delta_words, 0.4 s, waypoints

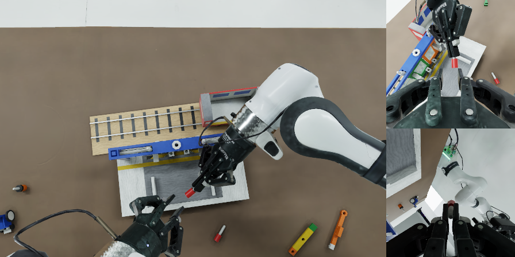R 21 652 -38, -61 40 -69, 35 -64 -68, 8. L -34 599 -78, 42 81 42, 61 10 -79, 29. Camera 873, 1 99 15, 100 -1 0

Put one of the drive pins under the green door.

R left 5 up 18 away 4 tipnear 2 cw 1 tipleft 6 close 8 L up 3 tipaway 1 open 1
